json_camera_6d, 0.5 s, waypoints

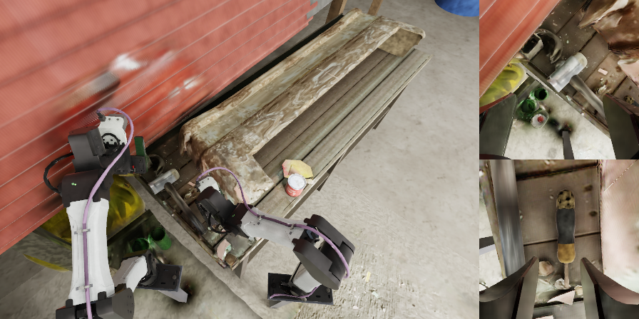R -97 181 930, -43 -9 90, 81 -48 34, 41. L -320 -6 772, 3 -38 92, 100 5 -2, 87. Camera 965, 3 -54 -84
{"right": {"position": [-0.097, 0.181, 0.930], "rotation": [-0.403, -0.872, -0.278, 0.809, -0.481, 0.336], "gripper": 0.041}, "left": {"position": [-0.320, -0.006, 0.772], "rotation": [0.036, -0.923, -0.383, 0.999, 0.046, -0.019], "gripper": 0.087}}

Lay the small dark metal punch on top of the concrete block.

{"right": {"position": [-0.100, 0.181, 0.944], "rotation": [-0.408, -0.865, -0.291, 0.798, -0.493, 0.346], "gripper": 0.040}, "left": {"position": [-0.320, -0.006, 0.772], "rotation": [0.036, -0.923, -0.384, 0.999, 0.046, -0.019], "gripper": 0.087}}
